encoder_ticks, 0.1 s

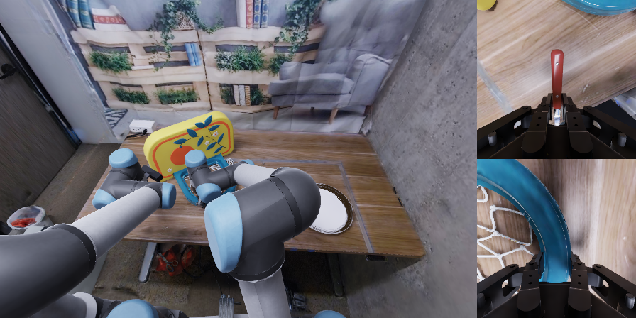R joints -152 -58 100 -131 -90 120, 480 161 35, 0 0 -100, -100 3 0, 32. L joints -182 -90 130 -130 -90 27, 404 367 107, 0 0 -100, -49 -87 0, 13. Camera -54 -15 907, 68 3 -73, 5 -100 0
322,1386,3182,554,1025,3415,32,-24,1022,3528,571,1021,2358,13

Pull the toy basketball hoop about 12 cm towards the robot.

330,1378,3203,542,1026,3423,62,-24,1022,3528,571,1021,2358,0
